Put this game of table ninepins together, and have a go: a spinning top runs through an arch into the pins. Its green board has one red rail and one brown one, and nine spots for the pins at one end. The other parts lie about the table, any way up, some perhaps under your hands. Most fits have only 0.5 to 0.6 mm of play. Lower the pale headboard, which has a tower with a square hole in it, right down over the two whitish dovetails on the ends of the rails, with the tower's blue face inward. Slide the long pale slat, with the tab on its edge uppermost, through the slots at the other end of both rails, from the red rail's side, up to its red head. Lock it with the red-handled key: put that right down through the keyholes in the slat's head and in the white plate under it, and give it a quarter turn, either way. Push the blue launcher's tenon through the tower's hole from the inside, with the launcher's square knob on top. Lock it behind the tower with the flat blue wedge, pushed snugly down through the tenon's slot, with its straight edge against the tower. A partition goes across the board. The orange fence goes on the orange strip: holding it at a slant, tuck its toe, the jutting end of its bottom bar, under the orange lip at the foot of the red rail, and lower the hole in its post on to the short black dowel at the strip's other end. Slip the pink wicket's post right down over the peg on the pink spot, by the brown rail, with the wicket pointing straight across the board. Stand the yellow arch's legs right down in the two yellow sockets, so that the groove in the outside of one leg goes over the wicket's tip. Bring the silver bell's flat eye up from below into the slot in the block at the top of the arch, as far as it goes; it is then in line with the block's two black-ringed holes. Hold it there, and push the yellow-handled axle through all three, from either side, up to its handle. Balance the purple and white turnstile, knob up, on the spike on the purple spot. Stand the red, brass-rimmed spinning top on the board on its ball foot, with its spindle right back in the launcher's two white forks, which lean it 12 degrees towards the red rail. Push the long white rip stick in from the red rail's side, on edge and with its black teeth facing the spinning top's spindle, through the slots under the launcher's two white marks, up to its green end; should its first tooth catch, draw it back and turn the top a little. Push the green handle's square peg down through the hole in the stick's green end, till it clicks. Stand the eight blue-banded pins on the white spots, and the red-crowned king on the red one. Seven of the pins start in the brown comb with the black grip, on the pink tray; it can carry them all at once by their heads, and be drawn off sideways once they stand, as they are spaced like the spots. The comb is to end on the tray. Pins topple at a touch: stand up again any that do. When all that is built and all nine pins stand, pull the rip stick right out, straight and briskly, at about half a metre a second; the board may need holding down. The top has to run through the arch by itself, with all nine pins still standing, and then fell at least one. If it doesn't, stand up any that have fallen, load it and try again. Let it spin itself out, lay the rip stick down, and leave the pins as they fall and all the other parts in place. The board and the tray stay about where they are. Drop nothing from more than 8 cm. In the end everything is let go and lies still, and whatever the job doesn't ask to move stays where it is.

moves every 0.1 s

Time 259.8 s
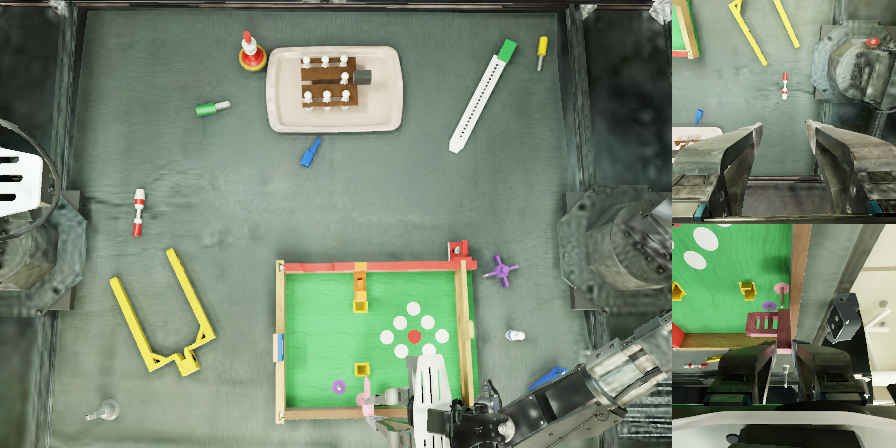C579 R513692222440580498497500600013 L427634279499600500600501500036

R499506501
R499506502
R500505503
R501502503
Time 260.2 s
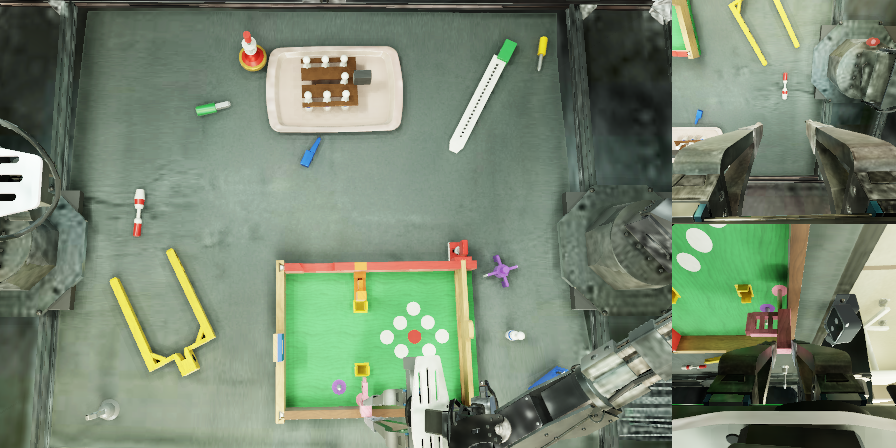C579 R513693222440580498497501600013 L427634279499600500600501500036

R501501504
R501501503
R500500503
R501500503
R500500503
R500500502
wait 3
R500503503
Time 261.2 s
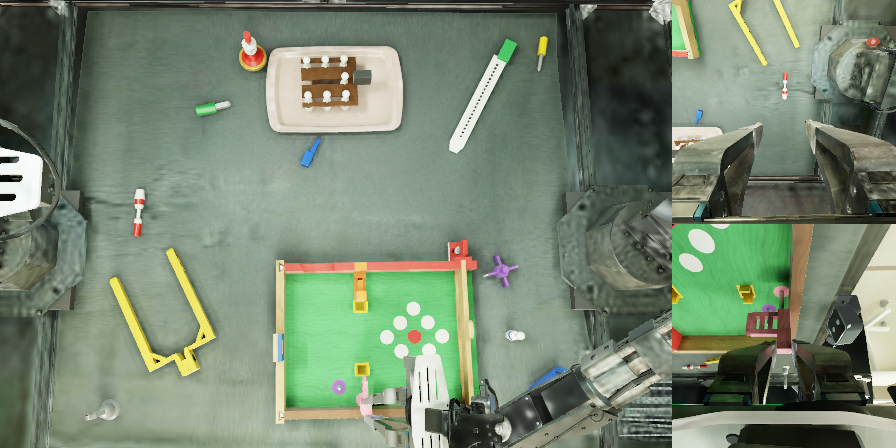C579 R513694222440580498497500600013 L427634279499600500600501500036

R500505504
R500506503
R500508502500500500490
R499509503
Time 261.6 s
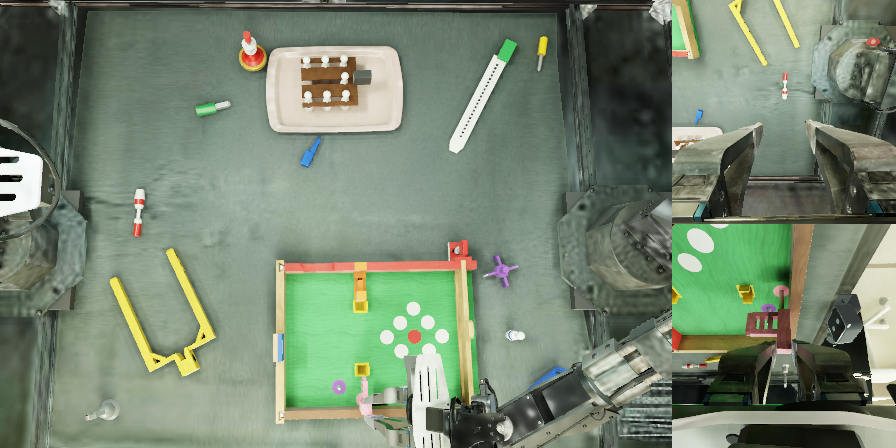C579 R513694222438579498497501600013 L427634279499600500600501500036

R500500500500500500490
R500500500
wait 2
R499503503
R499505504
R500507504
R499508504
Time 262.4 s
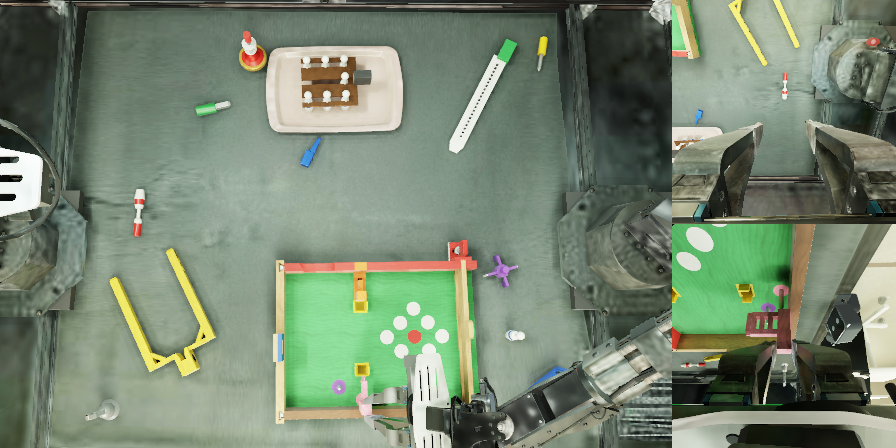C579 R513694222438578497496501600013 L427634279499600500600501500036

R499509504
R499508504
R500508504
R500509504
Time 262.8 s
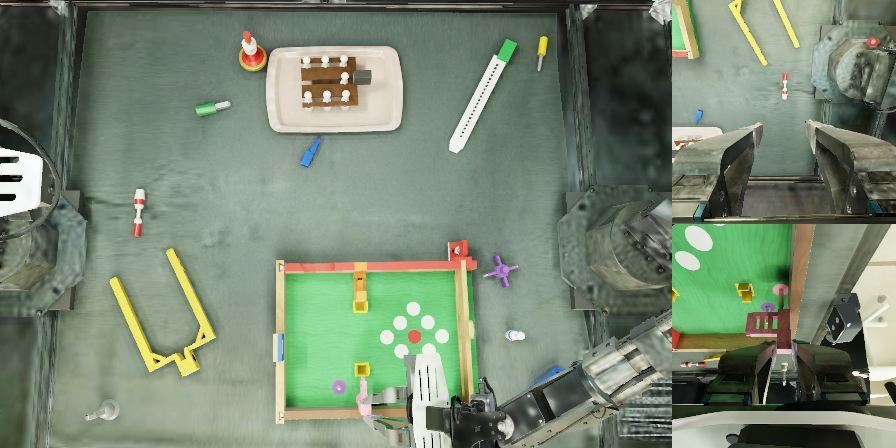C579 R513694222437578497496501600013 L427634279499600500600501500036

R500509503
R500500500500500500490
hold
R500502500
R500502500
R499498500
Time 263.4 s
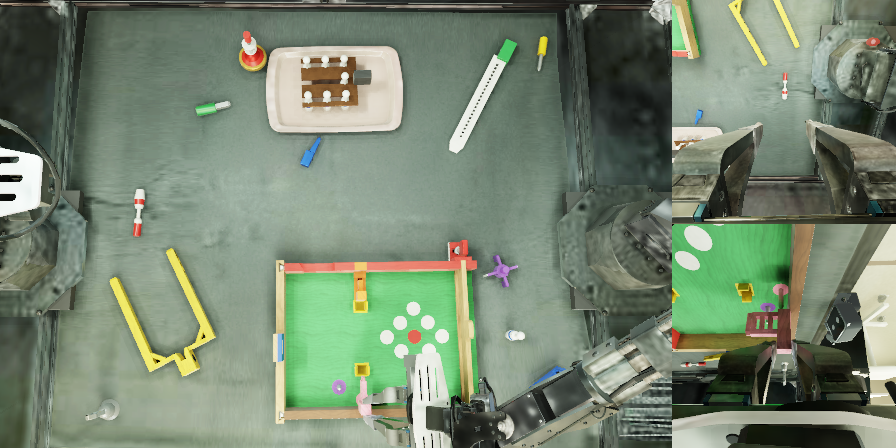C579 R513694222437578497496501600013 L427634279499600500600501500036

R498494499499500501490
R499495500
R499496500500500500490
R499495500
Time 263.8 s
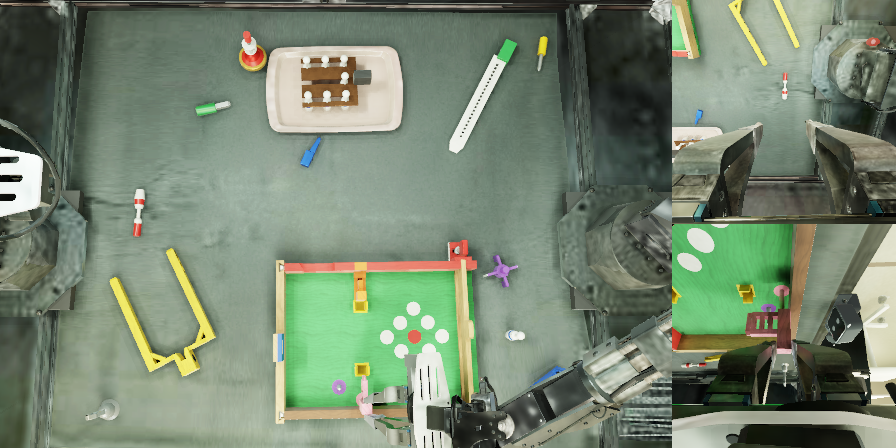C579 R513694223438579497496501600014 L427634279499600500600501500036

R499495500
R497495498
R497494498
R497494498
